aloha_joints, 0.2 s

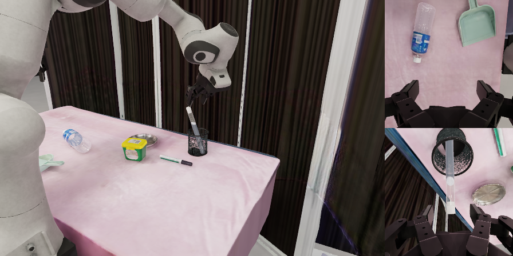R joints -3 24 -10 -101 44 122 30, 677 -285 217, 20 50 -84, -93 38 0, 55. L joints 1 -40 1 -154 1 111 45, 321 263 295, -4 0 -100, -100 -4 4, 85. Camera -195 -852 521, 77 52 -37, 56 -83 0
[0.019, -0.703, 0.017, -2.688, 0.011, 1.943, 0.779, 1.00, -0.049, 0.420, -0.177, -1.760, 0.765, 2.131, 0.528, 0.65]

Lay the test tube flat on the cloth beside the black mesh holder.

[0.019, -0.703, 0.017, -2.688, 0.011, 1.943, 0.779, 1.00, -0.050, 0.414, -0.173, -1.780, 0.774, 2.157, 0.520, 0.64]
